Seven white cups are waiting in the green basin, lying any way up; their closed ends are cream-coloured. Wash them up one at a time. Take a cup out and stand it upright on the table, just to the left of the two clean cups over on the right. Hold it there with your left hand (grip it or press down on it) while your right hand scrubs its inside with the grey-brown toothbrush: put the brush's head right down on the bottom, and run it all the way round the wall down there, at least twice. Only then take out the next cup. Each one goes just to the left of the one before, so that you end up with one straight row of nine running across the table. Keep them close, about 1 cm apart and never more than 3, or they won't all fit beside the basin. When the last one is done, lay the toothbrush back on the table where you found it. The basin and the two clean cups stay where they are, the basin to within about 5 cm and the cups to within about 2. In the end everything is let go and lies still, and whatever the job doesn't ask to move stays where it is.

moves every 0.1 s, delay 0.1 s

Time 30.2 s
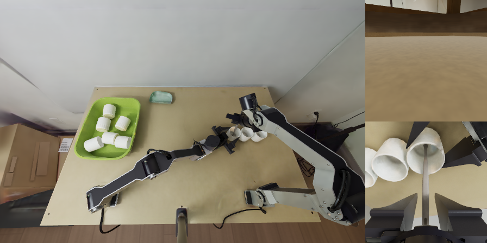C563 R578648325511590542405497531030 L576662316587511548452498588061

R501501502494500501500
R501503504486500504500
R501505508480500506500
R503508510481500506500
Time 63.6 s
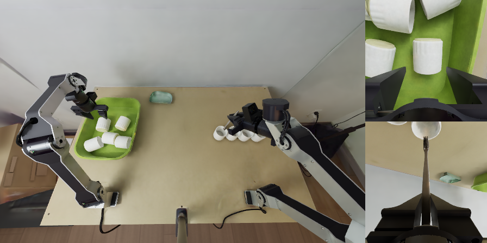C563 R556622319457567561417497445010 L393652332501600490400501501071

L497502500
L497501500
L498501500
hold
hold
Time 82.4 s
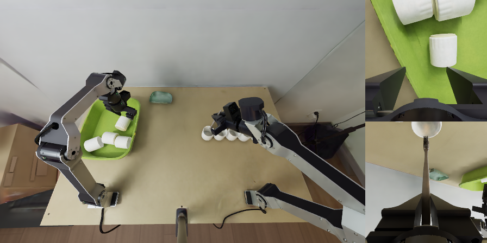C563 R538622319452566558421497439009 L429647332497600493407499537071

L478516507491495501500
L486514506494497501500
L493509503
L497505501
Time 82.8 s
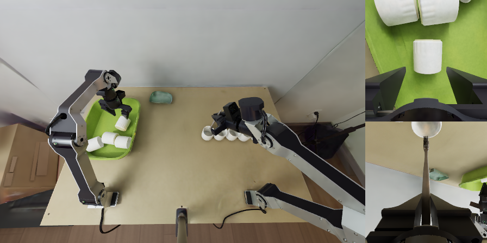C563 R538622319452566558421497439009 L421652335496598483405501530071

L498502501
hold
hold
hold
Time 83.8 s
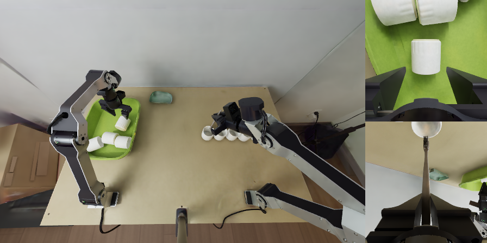C563 R538622319452566558421497439009 L421653335495598482405501530071

L499529496
L499537494
L498532493
L499523493
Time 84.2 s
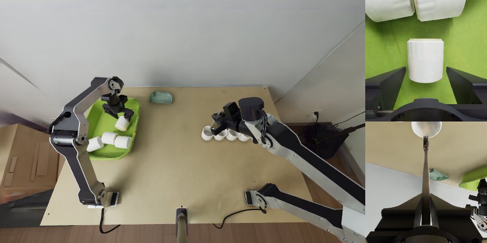C563 R538622319452566558421497439009 L421663335495598483405501530071

L499512496500500500460
L500505498500500500460
L500501499500500500460
L500501500500500500460
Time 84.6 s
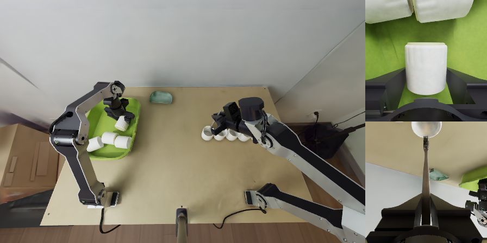C563 R538622319452566558421497439009 L420667334495598482405501530061

L500501500500500500460
L500494500
L500488500
L502471499
L504457501
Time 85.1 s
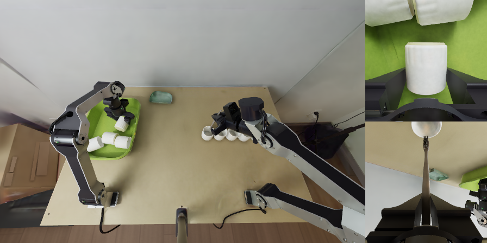C563 R538622319452566558421497439009 L420665332495598479405502530061

L508451503503502500490
L511453503503503500490
L511466501502503500490
L508477502502502500490
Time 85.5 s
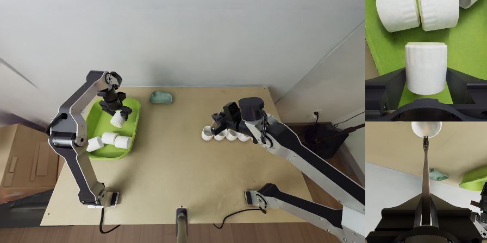C563 R538622319452566558421497439009 L422651332495598480405501532061

L504488501
L502494500
L501497500
L501497500
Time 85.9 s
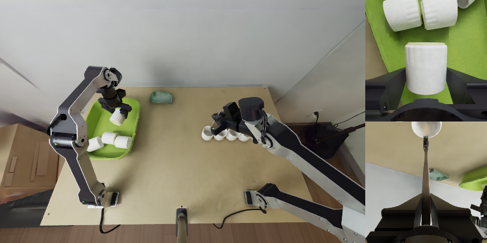C563 R538622319452566558421497439009 L423647333494598481406501533061

L501497500
L501497500
L501498500
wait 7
L504494499502501499490
L507488499503502499490
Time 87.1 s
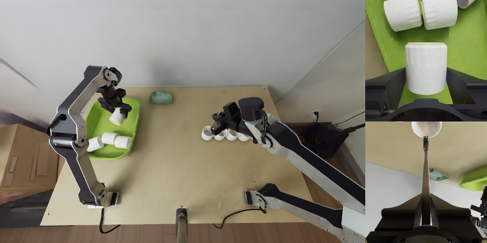C563 R538622319452566558421497439009 L424646333494598481406501534061

L515484497507503498490
L521484497509504497490
L536485494516507494490
L549489491521510492490
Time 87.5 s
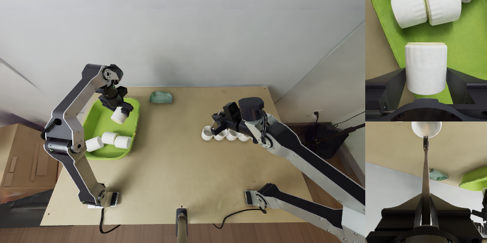C563 R538622319452566558421497439009 L430641332496600492408499538061

L563491486525514488490
L570491483527516485490
L573493482528516482490
L573494481527517481490
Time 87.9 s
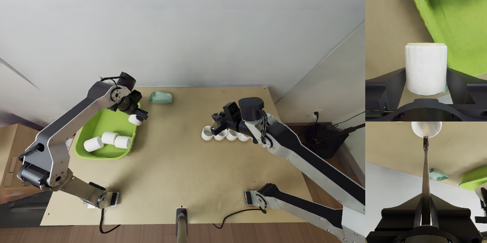C563 R538622319452566558421497439009 L454638329513596525416497554061

L571497481525517479490
L571499481523516478490
L567501482520515478490
L565503483518515478490
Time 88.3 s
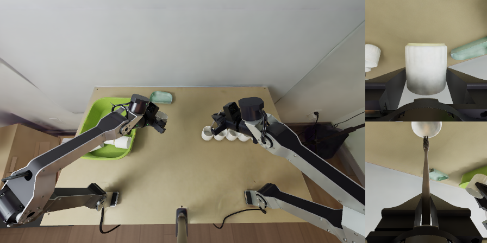C563 R538622319452566558421497438009 L482636324546574549429497570061

L561507485516514479490
L559511486515513480490
L555518488513512482490
L553524488511512483490
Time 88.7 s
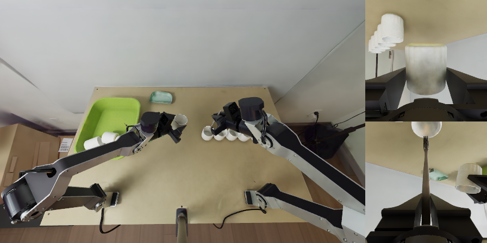C563 R538622319452566558421497438009 L506635319573542554442497581061

L542534492507509487490
L533540494505507490490
L520549499502504495490
L513553501500503497490
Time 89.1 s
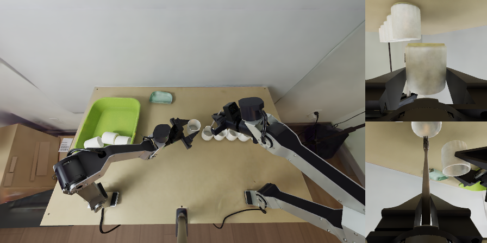C563 R538622319452566558421497438009 L521644317584522549450497587061

L507547502
L505539501
L503527501
L503518500
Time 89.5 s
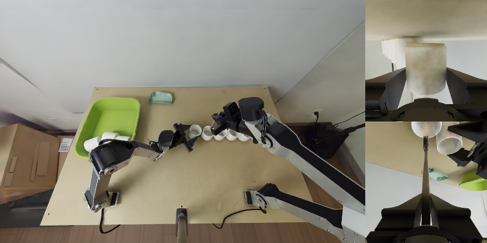C563 R538622319452566558421497438009 L523659317585521548451498587061

R493501499500499500492 L502509500
R485501499500498499492 L501504499
R468504499499496499492 L501502499
R456508500499496500492
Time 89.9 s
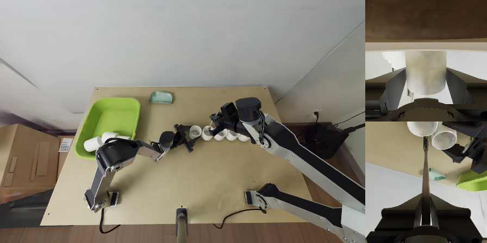C563 R534622318451566557423497437009 L524662318585520548451498587061

R460518501500496500492
R473527501
R489539502
R498549500
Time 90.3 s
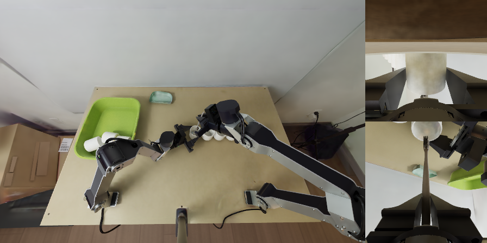C563 R521626319447564556426497433009 L524662318585520548452498587061

R502548499497501497492
R503541498498501498492
R502528499
R502521499
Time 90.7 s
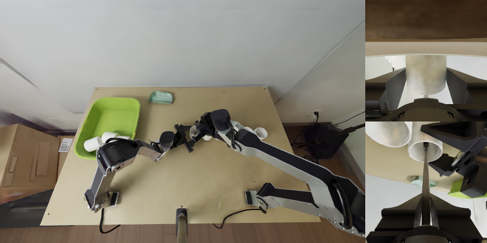C563 R520640319447565555426497433009 L524662318586520548452498588061

R502512500
R502507500
R501504500
R501503500
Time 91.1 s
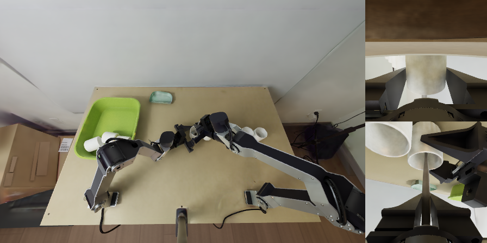C563 R521644319448565555426497433009 L524662318586520548452498588061

R501503500
R501503500
hold
hold
hold
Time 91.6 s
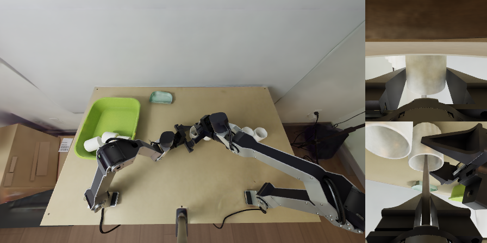C563 R521644319448566555425497433009 L524662318586520548452498588061

hold
R503498500500500497492
R507496501500500495492
R509497506504500493492
R509497511509500492492
R501497511509500500492
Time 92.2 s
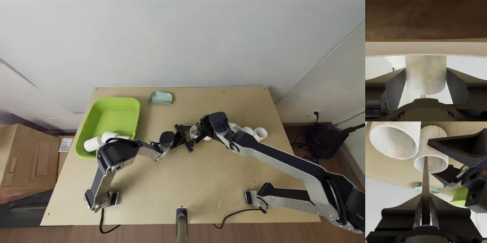C563 R523644320453567557425504433009 L524662318586520548452498588061

R492497509508499508492
R489500504503499511492
R489500501499500511492
R490500495495499510492
